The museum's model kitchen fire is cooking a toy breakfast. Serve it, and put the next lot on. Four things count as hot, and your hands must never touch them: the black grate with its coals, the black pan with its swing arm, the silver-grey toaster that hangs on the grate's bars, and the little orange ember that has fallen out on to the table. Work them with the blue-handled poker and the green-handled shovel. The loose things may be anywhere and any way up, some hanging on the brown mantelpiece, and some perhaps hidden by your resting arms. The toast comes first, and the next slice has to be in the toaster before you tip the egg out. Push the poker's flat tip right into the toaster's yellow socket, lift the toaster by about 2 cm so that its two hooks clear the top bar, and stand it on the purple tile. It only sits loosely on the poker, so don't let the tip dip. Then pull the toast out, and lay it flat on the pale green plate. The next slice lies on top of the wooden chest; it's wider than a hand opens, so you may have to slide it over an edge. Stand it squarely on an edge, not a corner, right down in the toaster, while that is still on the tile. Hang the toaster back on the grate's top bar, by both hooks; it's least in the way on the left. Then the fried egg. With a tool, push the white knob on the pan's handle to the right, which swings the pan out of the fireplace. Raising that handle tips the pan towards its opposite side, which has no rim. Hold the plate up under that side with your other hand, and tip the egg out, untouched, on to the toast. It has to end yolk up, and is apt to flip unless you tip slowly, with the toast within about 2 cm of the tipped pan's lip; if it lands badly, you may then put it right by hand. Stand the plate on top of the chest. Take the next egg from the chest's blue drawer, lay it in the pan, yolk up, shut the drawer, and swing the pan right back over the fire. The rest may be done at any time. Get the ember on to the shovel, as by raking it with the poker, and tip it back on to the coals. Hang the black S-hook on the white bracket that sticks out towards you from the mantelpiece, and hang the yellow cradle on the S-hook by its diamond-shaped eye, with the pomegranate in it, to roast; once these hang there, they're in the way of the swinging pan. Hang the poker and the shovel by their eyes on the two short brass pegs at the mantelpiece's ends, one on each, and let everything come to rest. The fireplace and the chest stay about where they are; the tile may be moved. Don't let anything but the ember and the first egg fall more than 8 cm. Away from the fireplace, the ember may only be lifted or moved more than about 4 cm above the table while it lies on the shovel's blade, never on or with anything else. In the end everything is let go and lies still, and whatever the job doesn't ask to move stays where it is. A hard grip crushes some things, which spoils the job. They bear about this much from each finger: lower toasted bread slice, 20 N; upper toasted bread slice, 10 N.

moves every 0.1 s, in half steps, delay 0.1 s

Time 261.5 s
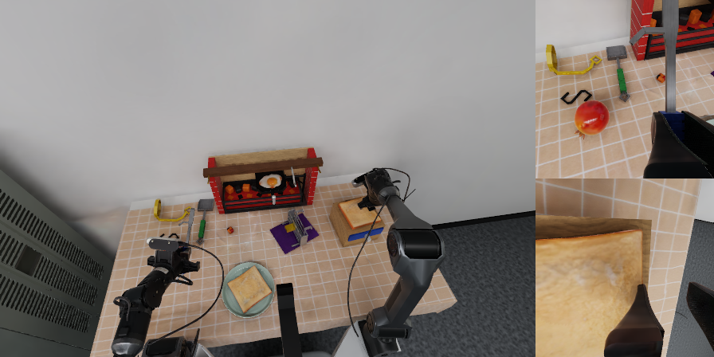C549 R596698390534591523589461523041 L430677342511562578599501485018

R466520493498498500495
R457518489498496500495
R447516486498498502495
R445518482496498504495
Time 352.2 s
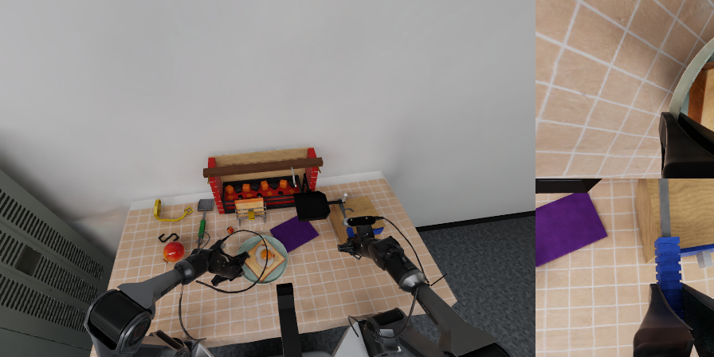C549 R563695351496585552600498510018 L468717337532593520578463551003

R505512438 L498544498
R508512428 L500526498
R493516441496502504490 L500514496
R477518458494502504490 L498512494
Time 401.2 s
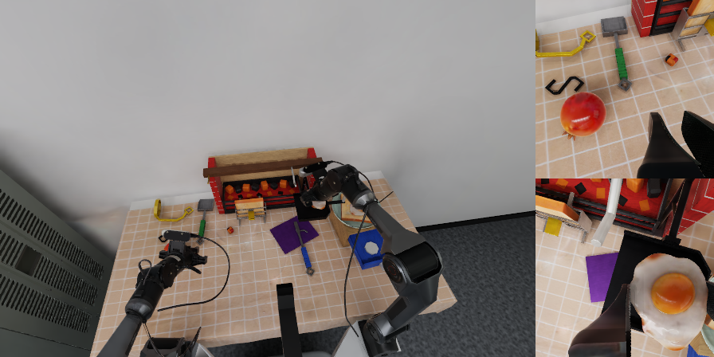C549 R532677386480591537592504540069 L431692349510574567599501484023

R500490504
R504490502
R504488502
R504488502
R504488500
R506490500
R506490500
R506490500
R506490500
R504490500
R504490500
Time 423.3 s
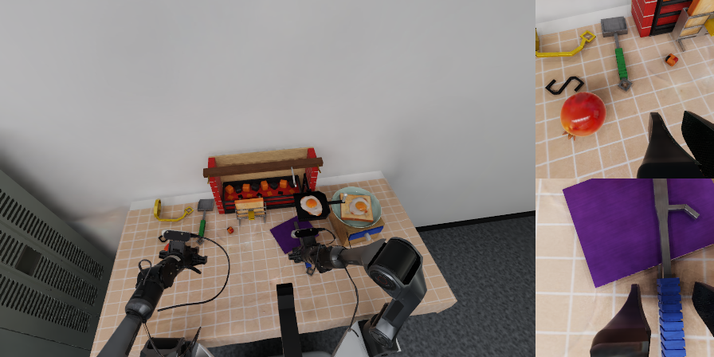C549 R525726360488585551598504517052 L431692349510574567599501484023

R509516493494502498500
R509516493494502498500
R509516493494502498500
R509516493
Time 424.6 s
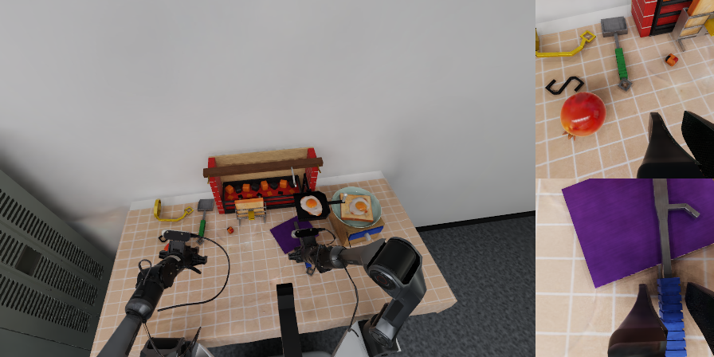C549 R525727360488585551598504517029 L431692349510574567599501484023

R509516493496500496482
R508516495496500496483
R508514495496500496483
R509516493496500496483
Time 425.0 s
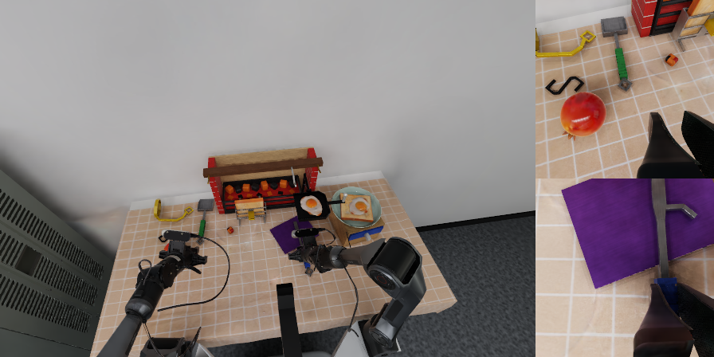C549 R525727360488585551599504517018 L431692349510574567599501484023

R509516493496500496490
R509516493496500496490
R509490493494500496490
R509462493494500496490
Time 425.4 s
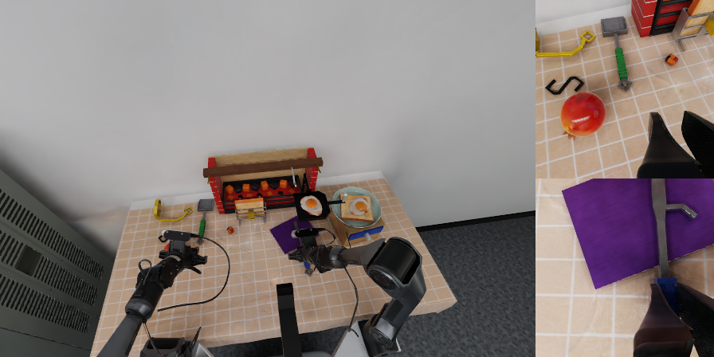C549 R525726360488585551598504517018 L431692349510574567599501484023

R507430490
R507406492498500498490
R514402471490492501490
R520406447482484503490
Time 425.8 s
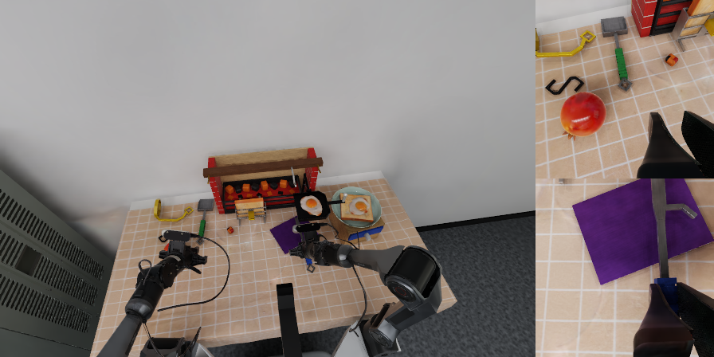C549 R526715359488586549599504517018 L431692349510574567599501484023

R522414423477470510490
R521420409475462514490
R522426403480452521490
R524430402486446525490
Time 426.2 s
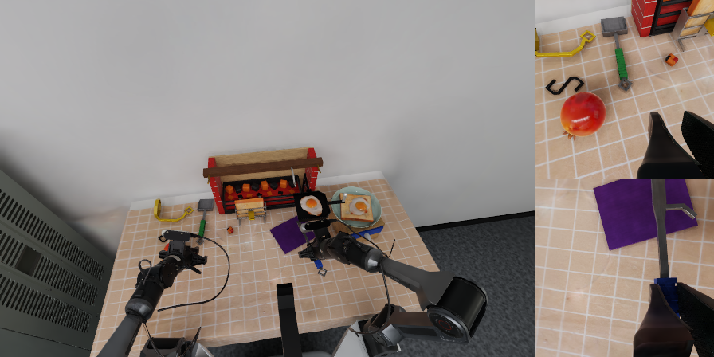C549 R530700347478590537595511530018 L431692349510574567599501484023

R541448417496450520490
R554462430505456516490
R566484453510470507490
R571496469512480501490
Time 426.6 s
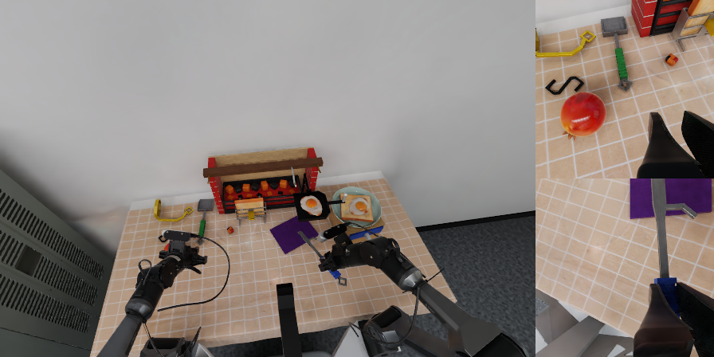C549 R538691335461588528583521552018 L431692349510574567599501484023

R571504487510494497490
R570508497508500495490
R570508507508508495490
R569504515508510497490
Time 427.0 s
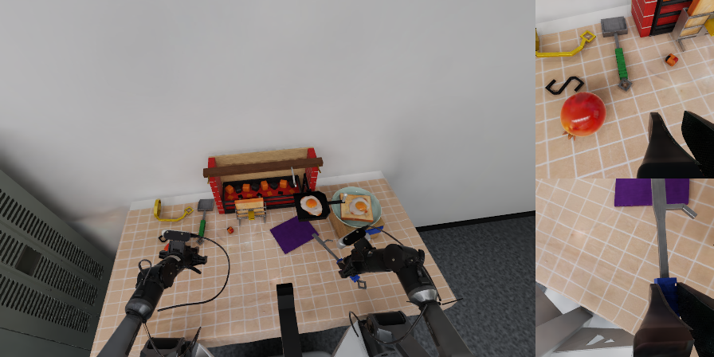C549 R551691333463587532582516555018 L431692349510574567599501484023

R570496527512514499490
R571488540516516503490
R584476559522520504490
R596466578528524504490
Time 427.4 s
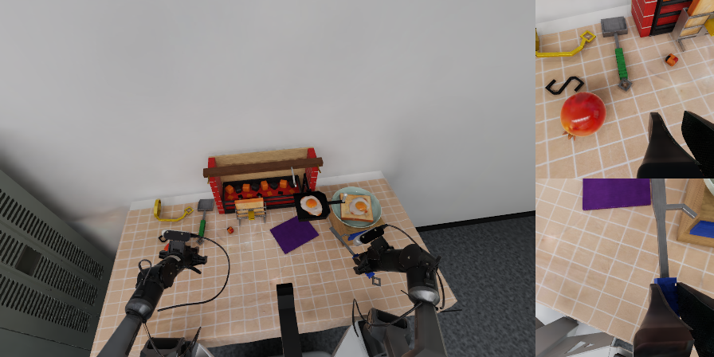C549 R564690337468585542588509547018 L431692349510574567599501484023

R593462593528524502490
R586464601526522500490
R548474600518516499490
R515484593512510501490
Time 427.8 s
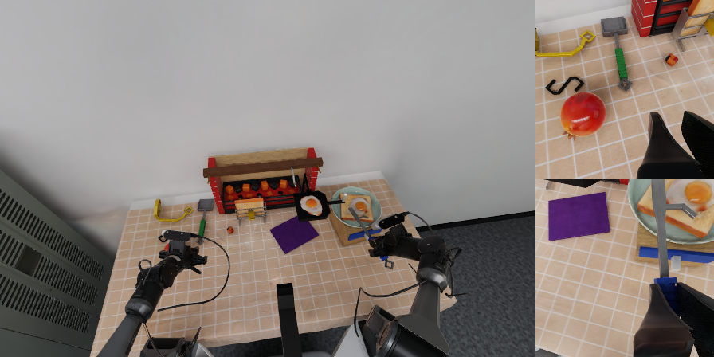C549 R578685350474579555593504538018 L431692349510574567599501484023

R490492583508506503490
R480496575504506504490
R486496551504506502490
R496498530
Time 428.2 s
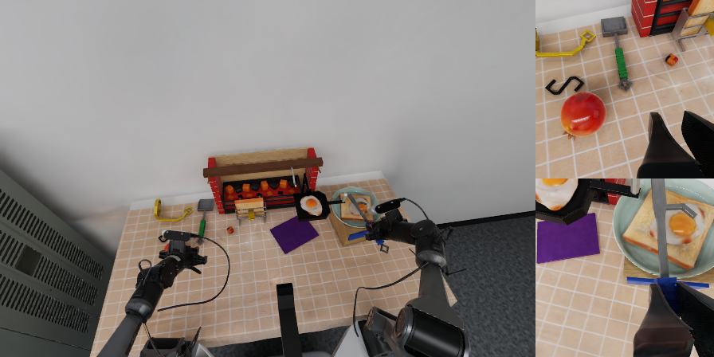C549 R577684362475578558593503536018 L431692349510574567599501484023

R503500514
R505500510
R505500510
R505500510
R505500510
R505500510
R505500510
R505500508
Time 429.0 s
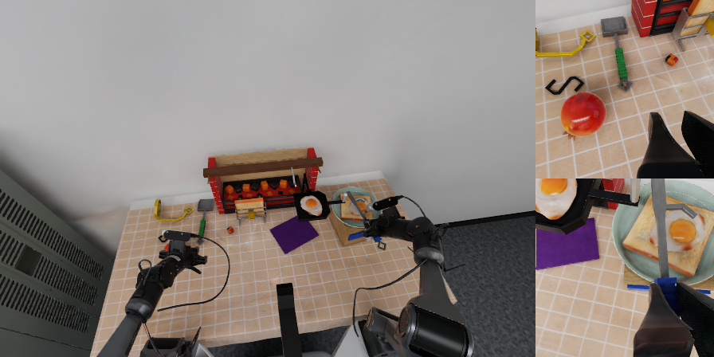C549 R576684364476578558594503535018 L431692349510574567599501484023

R504500506
R500500504
hold
hold
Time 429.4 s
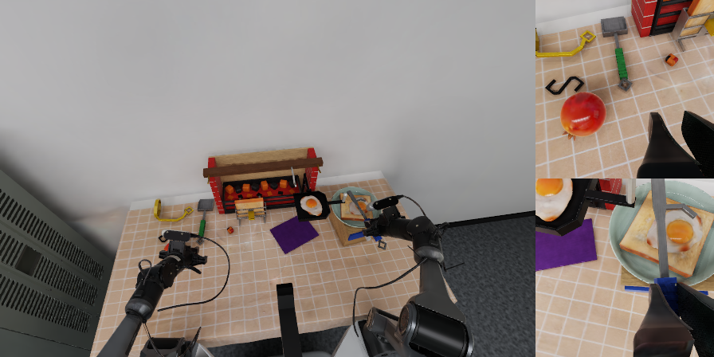C549 R577685364476577559594503534018 L431692349510574567599501484023

hold
R488498499
R476496494498500500490
R463496481
R456496469
R449498458500504498490
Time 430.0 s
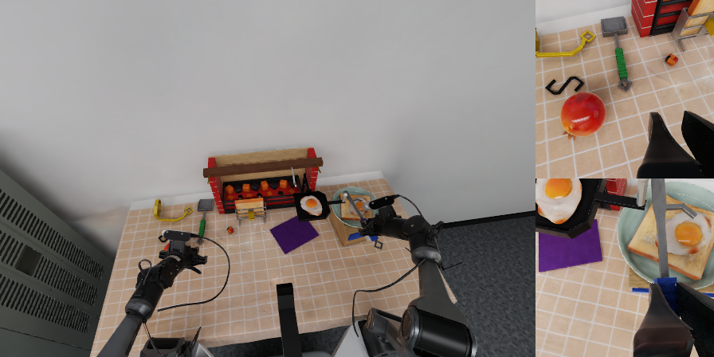C549 R573684364476578558594503534018 L431692349510574567599501484023

R444504452500506500490
R436506449
R434506451498502500490
R435504457
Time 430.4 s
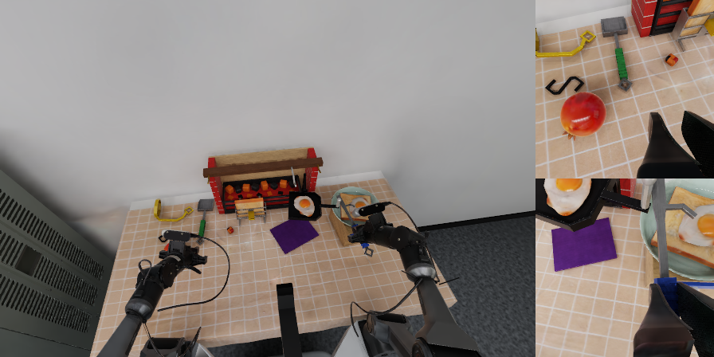C549 R564684357478578559595504531018 L431692349510574567599501484023

R439504463498504498490
R442504467
R446504472500506498490
R446502478502506498490
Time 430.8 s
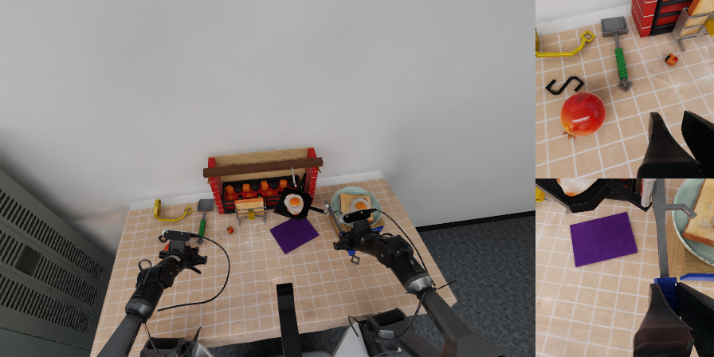C549 R552684352478579558595504530018 L431692349510574567599501484023

R443502482502506498490
R439502485
R436502491500506496490
R434500499502506496490
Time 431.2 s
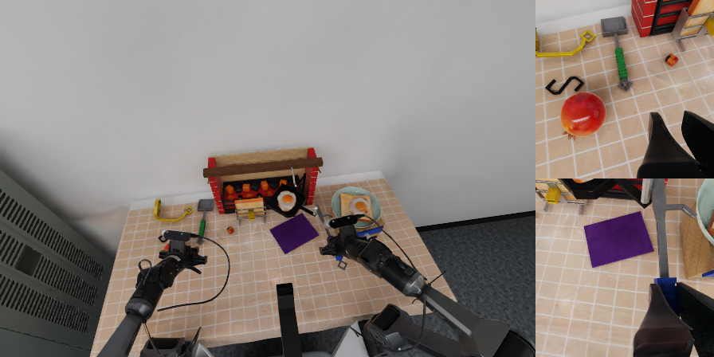C549 R542684349480578559596505527018 L431692349510574567599501484023

R432498503502506498490
R433498509504504498490
R431498513504504496490
R432496519504502496490
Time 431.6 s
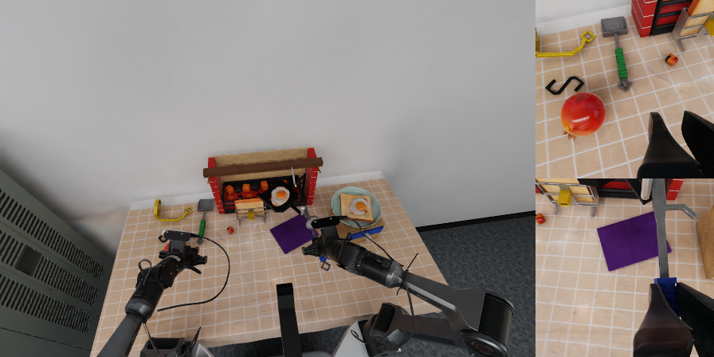C549 R530685349482579558597505522018 L431692349510574567599501484023

R432494523504502496490
R434494527504502496490
R435494531504502496490
R458494523
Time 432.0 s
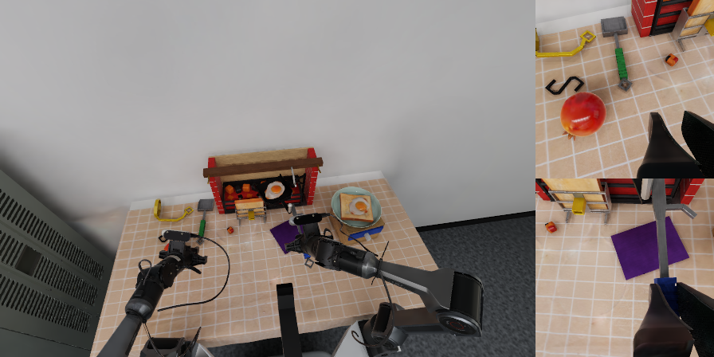C549 R519685352485580559598505519018 L431692349510574567599501484023

R464494523504500496490
R466492523504500496490
R466492525504500496490
R470492522506498496490
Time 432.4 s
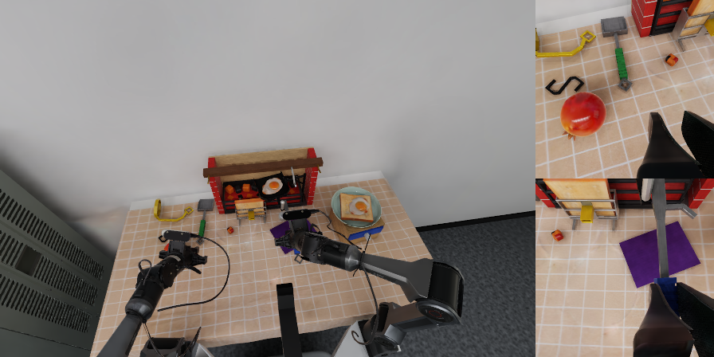C549 R512685356486580559598505517018 L431692349510574567599501484023

R476492520506498496490
R487492515506496496490
R489492513506496496490
R489492513506496496490
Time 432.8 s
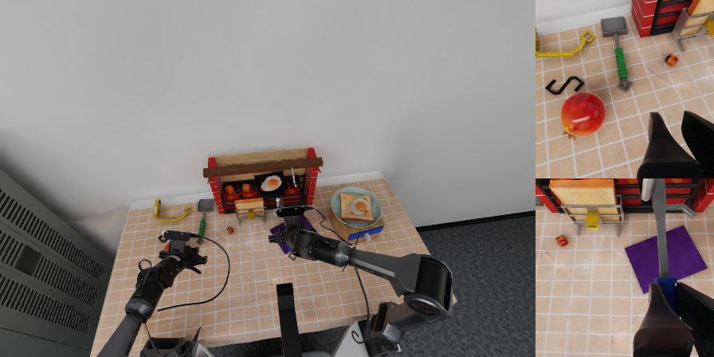C549 R509685358487580559599505516018 L431692349510574567599501484023

R487492515504496496490
R487492515504498496490
R487492517504498496490
R489492515504496498490
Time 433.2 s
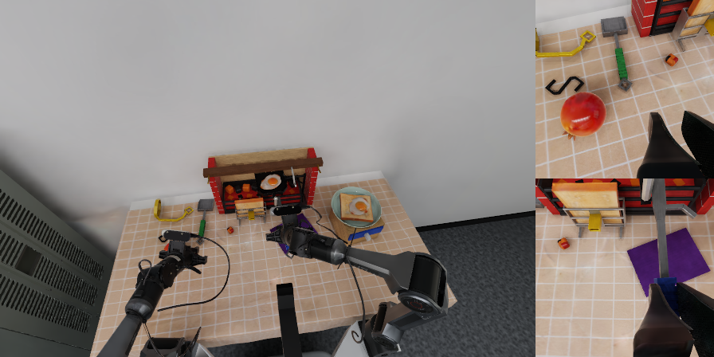C549 R507685360488580559599504515018 L431692349510574567599501484023

R493492512504496498490
R497492508504496498490
R498492506504496498490
R498492504504496498490
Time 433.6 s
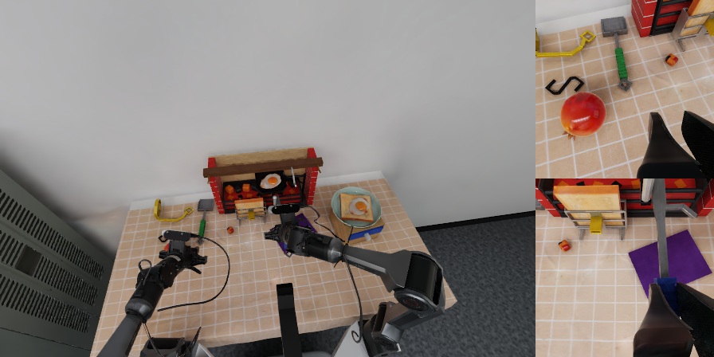C549 R506685361488580559599504515018 L431692349510574567599501484023

R498492504504496498490
R498492506504496498490
R498492506504496498490
R498492506504496498490
R500492504504496498490
R500492504504496498490
R500492504504496498490
R500492504504496498490
R500492504504496498490
R493492510 L495512512493514517508
R489494513 L488522523485526533508
R489496511 L479534536478540550505
R492498505 L473546542471548558500
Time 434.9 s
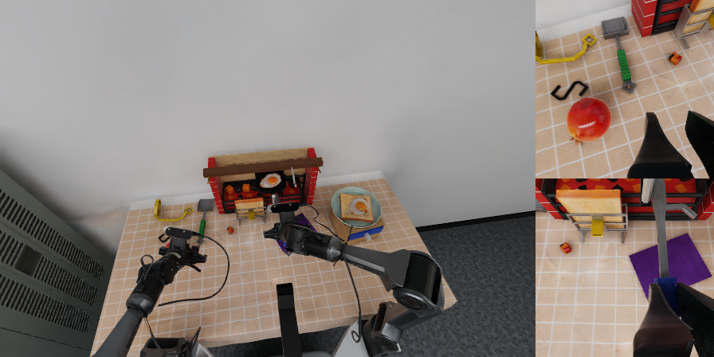C549 R505684362488579560599504516018 L429693352507576564597509478030

R509500489 L462550547465554563500
R524500476 L454548551465554563500
R526502454 L435540557463552565500
R525502440 L419532562463550567500
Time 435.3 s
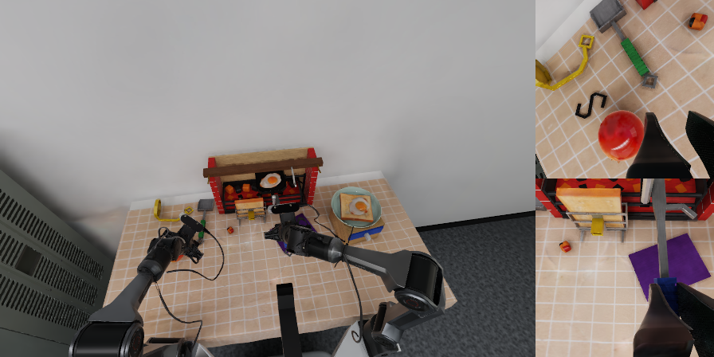C549 R506684360487579560598503517018 L423701361496587549579533449031

R523502440 L412516573461548567500
R520504443 L410504579461546567500
R521504464 L423500582457546565500
R521504482498506496490 L437500583455546565500
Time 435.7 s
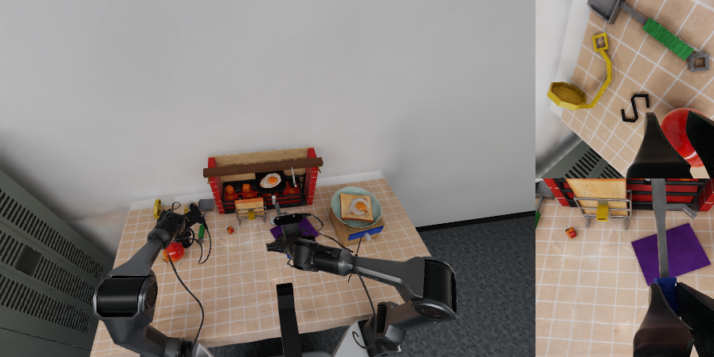C549 R507684351484578560598504520018 L411703375476590536547544423031

R521504494498508496490 L451508584453544565500
R520504498498508496490 L461516585451544564500
R520504500498508498490 L460536573458534553500
R518504499500506498490 L455552559465526543500
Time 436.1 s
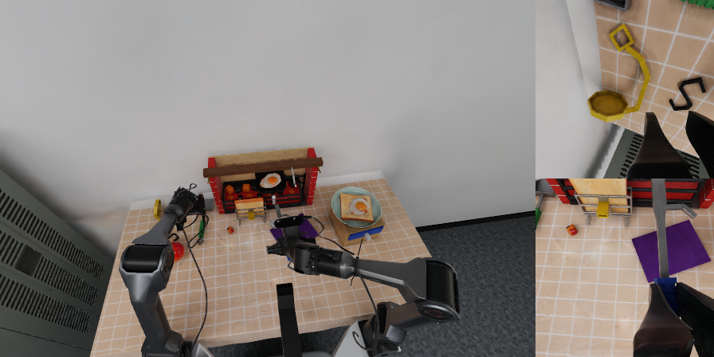C549 R507684350484578560598504520018 L404705391454585525513535407031

R516504499500506498490 L455558535478514526500
R518504497498506498490 L458554519487506515500
R520504498498508496490 L469534506493502508500
R520504498498508496490 L480514504
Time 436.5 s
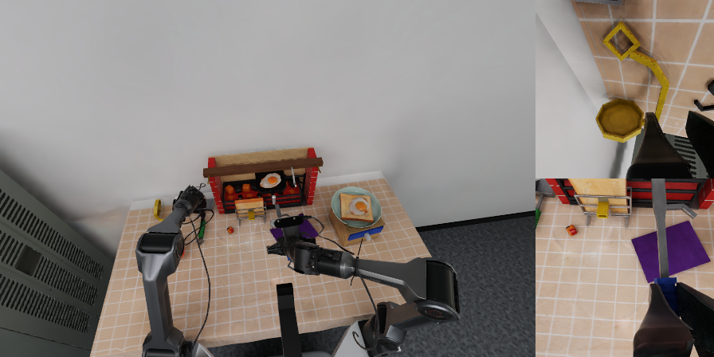C549 R507684350484578561598504520018 L398714396444581519500523403031

R520504498498508498490 L492502503
R516504497498506498490 L496500504
R516504497498506498490 L496502502
R518504497498506498490 L496502502
R518504497498506498490 L496502502
R518504497498506498490 L496502502
R518504497498506498490 L496502502
R518504497498506498490 L496502502
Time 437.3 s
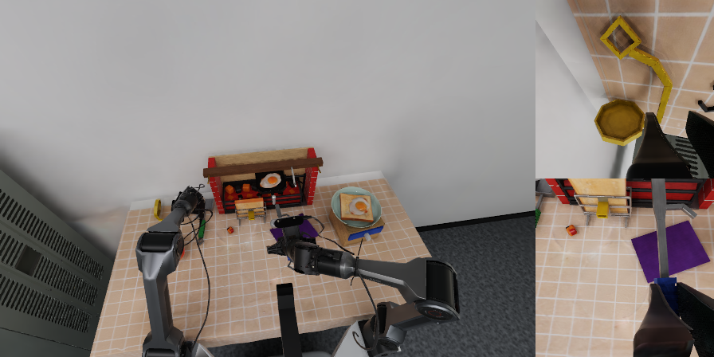C549 R507684350484578561598504520018 L397715397444580519500523403031

R516506497498506498490
R514506497498506498490
R512506497498506498490
R512506497
R512504499
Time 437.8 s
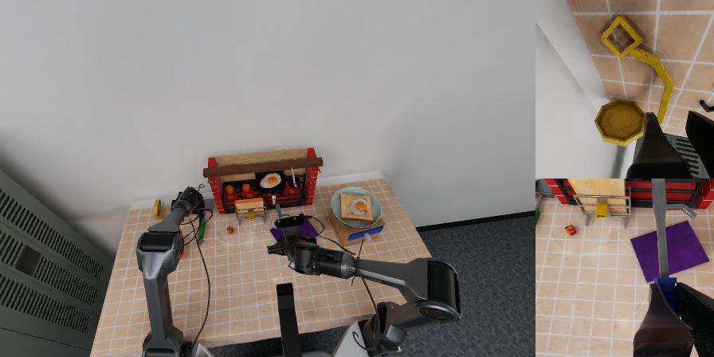C549 R507684350485578561598504520018 L396715397443580519499523403031

R512504499
R512506499
R512504499
R512504499
R512504499
R510504497
R510504497
R510504499
R508504499
R508504499
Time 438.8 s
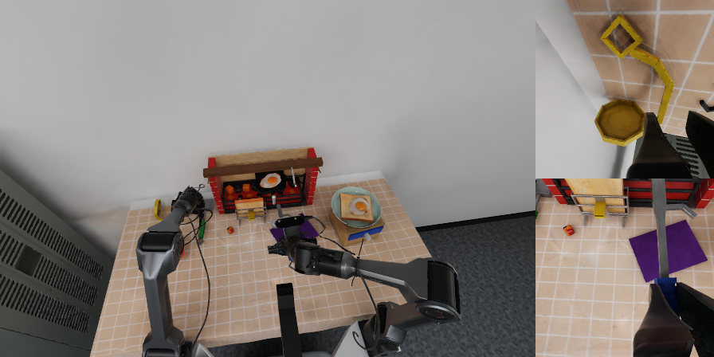C549 R508684350486578561598503519018 L396715397443580519499523403031

R508504499
R508504499
R508504499
R508504499
R506504498
R504502498
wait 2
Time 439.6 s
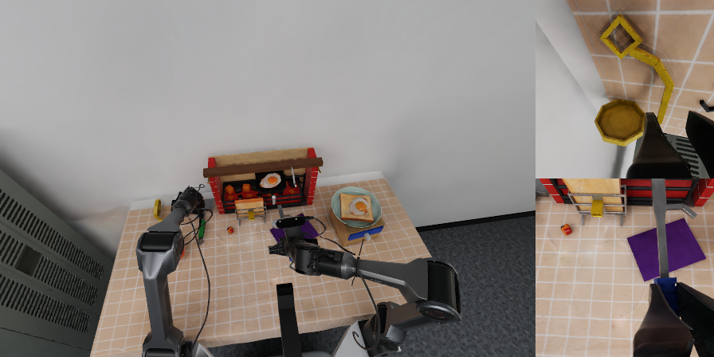C549 R509684350486579560598503518018 L396715397443580519499523403031

hold
L492516499502502498500
L486530497502502496500
L486530497
L486532495
L486532497500502498500
